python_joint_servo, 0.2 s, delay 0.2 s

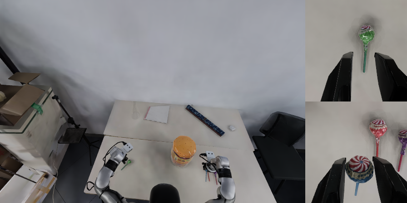R joints -90 -76 67 35 106 86 -12, 294 -295 96, 19 -1 -98, -4 -100 0, 26. L joints -89 76 -72 12 -46 62 -52, 324 242 92, 22 -22 -95, -67 -74 2, 21. Camera -57 64 1064, 69 2 -72, 6 -100 3
right.servo_j([-1.578, -1.328, 1.165, 0.605, 1.854, 1.499, -0.214])
right.gripper.move(0.026)
left.servo_j([-1.556, 1.331, -1.250, 0.217, -0.794, 1.078, -0.910])
left.gripper.move(0.021)

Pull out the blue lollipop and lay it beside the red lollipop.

right.servo_j([-1.484, -1.243, 1.205, 0.680, 1.914, 1.442, -0.270])
right.gripper.move(0.021)
